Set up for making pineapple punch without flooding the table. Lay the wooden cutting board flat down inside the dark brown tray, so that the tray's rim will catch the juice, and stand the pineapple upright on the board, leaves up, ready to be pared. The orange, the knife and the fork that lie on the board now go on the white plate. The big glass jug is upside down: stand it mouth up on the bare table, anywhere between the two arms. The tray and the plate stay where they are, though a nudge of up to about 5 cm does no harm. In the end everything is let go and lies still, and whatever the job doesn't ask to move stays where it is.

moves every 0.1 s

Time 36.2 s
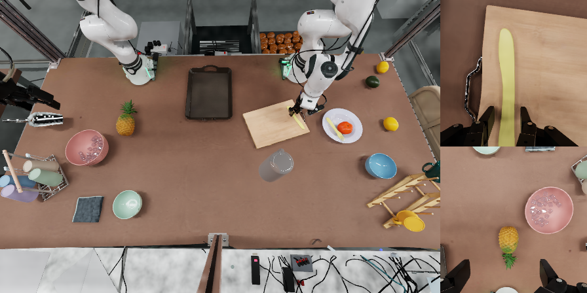C571 R353622327500599511400500497089e361568437 L605728380499600501409499458037e619567442

L502506497
L501505498
L501505499
L501506499
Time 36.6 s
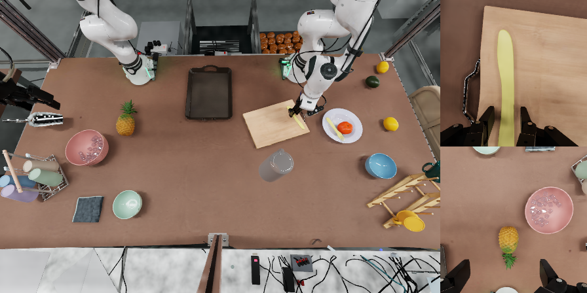C571 R353622327500599511400500497089e361568437 L605729379499600501409499458037e619567439

L500500500500500500500
hold
L500495500
L500495500
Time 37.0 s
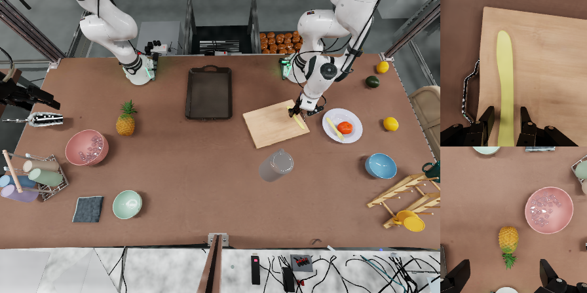C571 R353622327500599511400500497089e361568437 L605729379499600500409499458037e619567439

L500495501e500498508
L501497502
L501498502
L501499502
L501500502
L501500502500500500463
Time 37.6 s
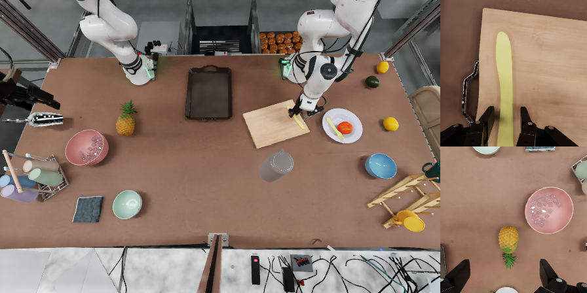C571 R353622327500599511400500497089e361568437 L605729379499600501409499458037e619567439

L501500502500500500463
L501500502500500500463
L501500503500500500478
L501500503500500500479
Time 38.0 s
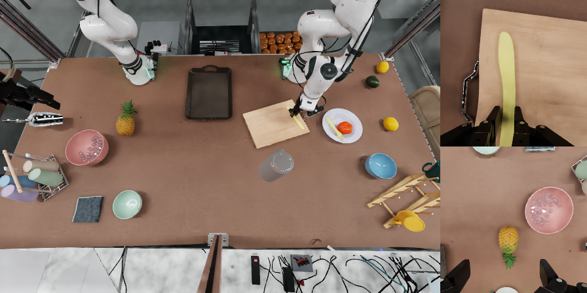C571 R353622327500599511400500497089e361568437 L605729379499600500409499458022e619567439

L501500503500500500479
L501500503
L501500503
L501500503
L501500503
L501500502
L501500502
L501500502
L501500502
L501500502
L501500502
L501500502
L501500502
L501488502
L501476502
L503457502
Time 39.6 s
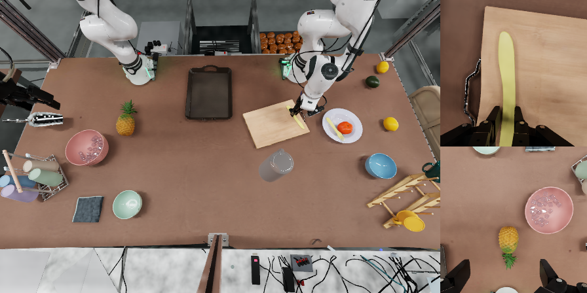C571 R353622327500599511400500497089e361568437 L606728379499600502409499458022e619567440

L505439499
L527437494
L549442490496500500490
L573459488496499500490
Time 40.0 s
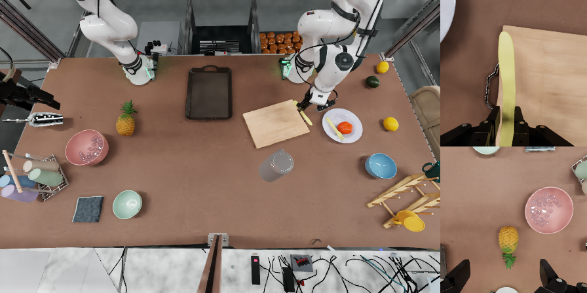C571 R353622327500599511400500497089e361568437 L613713378498600502409499458022e621566460

L588476489
L594488490
L594494490
L593494486501500497490
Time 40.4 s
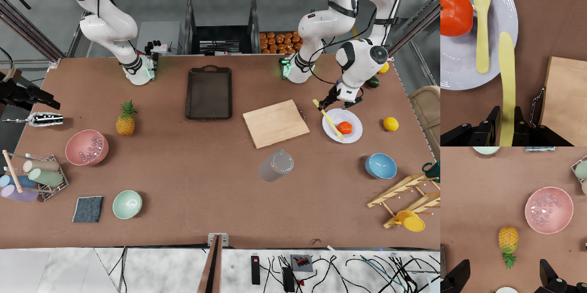C571 R353622327500599511400500497089e361568437 L639709377497600499410496457022e624566465

L594494482501501497490
L595496480502501496490
L596498480503501496490
L588507482504501496490
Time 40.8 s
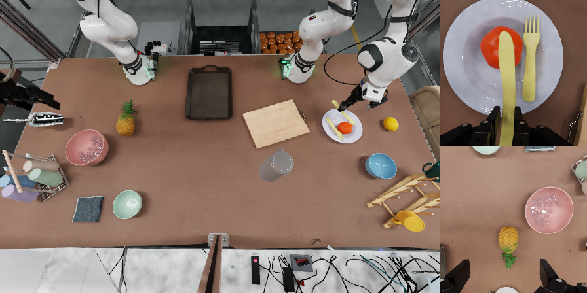C571 R353622327500599511400500497089e361568437 L665707374497600497410496457022e628566457

L579515484504501497490
L555526488504501497490
L535533489503500497490
L519531490502500498490
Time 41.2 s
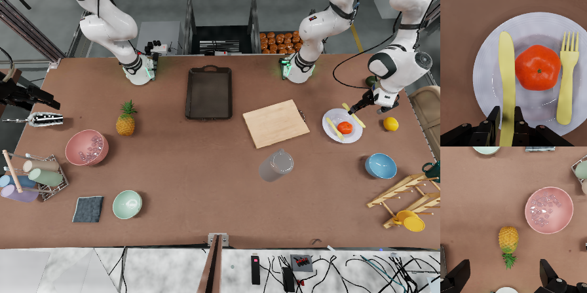C571 R353622327500599511400500497089e361568437 L679714373499600499410499457022e633567445

L511526491
L509519490
L508515489
L507509488
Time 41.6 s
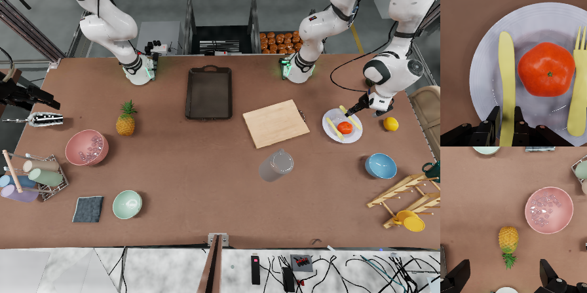C571 R353622327500599511400500497089e361568437 L680721373499600501410499457022e636568437

L506504488
L506501488500500499516
L505499488500500499516
L505499488500500499516
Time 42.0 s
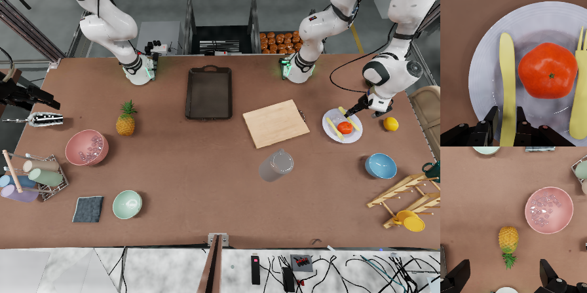C571 R353622327500599511400500497089e361568437 L680722373499600501410499457033e636569436

L505499489500500499510
L504500490
L503501494
L501501497
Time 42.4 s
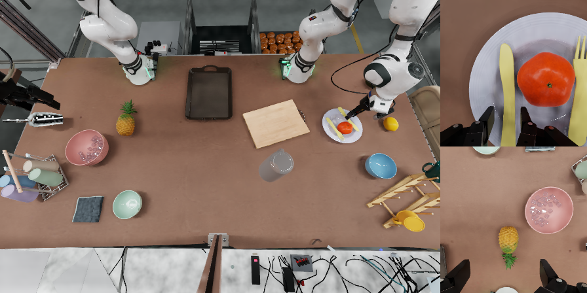C571 R353622327500599511400500497089e361568437 L681721370500600500409500458038e636569434

hold
hold
L499499502
L499498502
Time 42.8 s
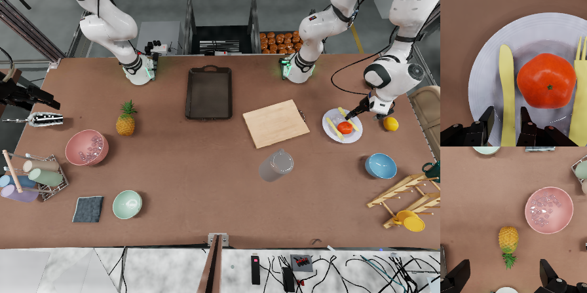C571 R353622327500599511400500497089e361568437 L681722370500600501409500458038e637570433

L500498502
L500498501
L500498501
L500498501
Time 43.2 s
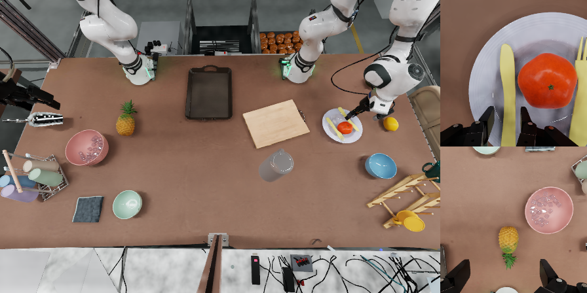C571 R353622327500599511400500497089e361568437 L682722370500600501410500457038e637570433

L499498501
L499498500
L499498500
L499498500
L499498501
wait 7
L500490502
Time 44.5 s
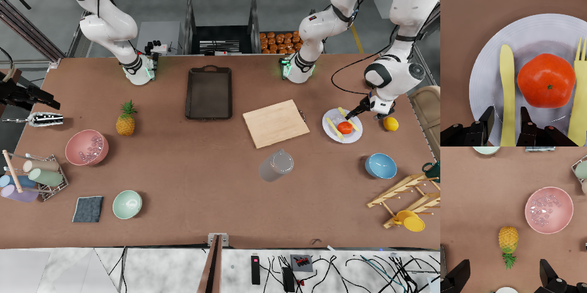C571 R353622327500599511400500497089e361568437 L681721370499600501410500457038e636569435

L500480501
L491468502
L482459503499502499500
L460469505499503499494
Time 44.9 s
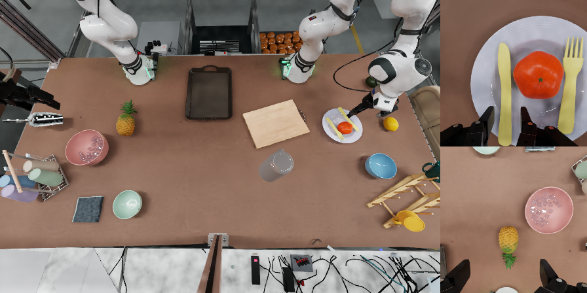C571 R353622327500599511400500497089e361568437 L678714370499600501410499457038e634567442

L440483509499505499494
L425499512499506499490
L419509514500506498495
L420513512499506498492
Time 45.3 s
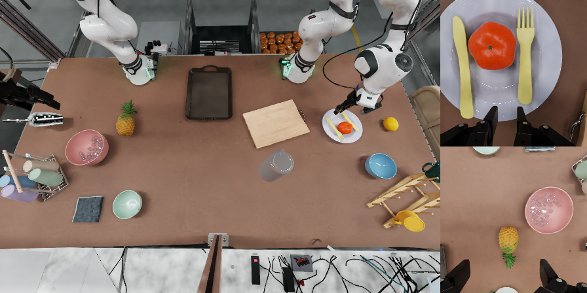C571 R353622327500599511400500497089e361568437 L656713373498600502408499461028e629566452

L423514510498506497495
L428512508498506498492
L431511507498505498500
L440510505498504499494
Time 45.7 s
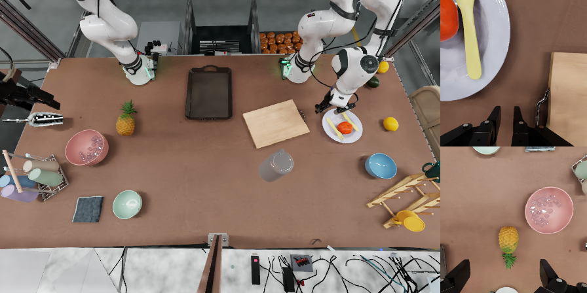C571 R353622327500599511400500497089e361568437 L633717377500600503406501467020e625565455

L447511503498503500500
L465514500498502501500
L479519498
L490522496
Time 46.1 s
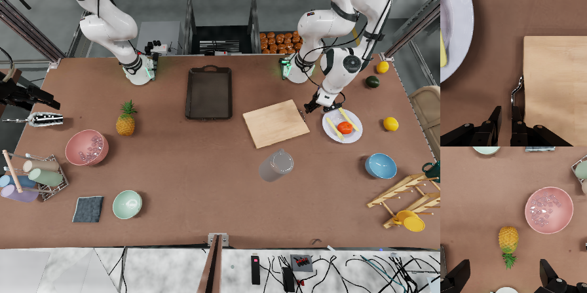C571 R353622327500599511400500497089e361568437 L623720379501600501405501470017e624565454

L495525496
L495521495
L496516495
L496510494
